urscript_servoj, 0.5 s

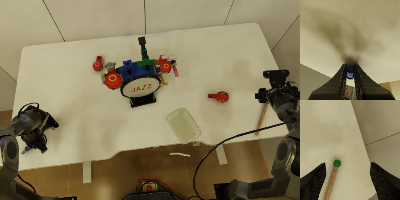R joints -24 94 -51 -46 21 20, 341 -522 113, 43 -48 -77, -23 -88 42, 73. L joints 5 103 -45 38 49 21, 239 435 18, -16 46 -87, -74 -64 -20, 12. Camera -7 -15 868, 43 -3 -90, -7 -100 -1
servoj([-0.4200, 1.6392, -0.8976, -0.8101, 0.3717, 0.3444]) # right
rq_move(68) # right
servoj([0.0850, 1.8023, -0.7934, 0.6686, 0.8515, 0.3732]) # left
rq_move(225) # left

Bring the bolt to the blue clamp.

servoj([-0.3828, 1.7134, -1.0221, -0.5769, 0.5388, 0.5639]) # right
rq_move(67) # right
servoj([0.0929, 1.8012, -0.7812, 0.6614, 0.8351, 0.3754]) # left
rq_move(255) # left
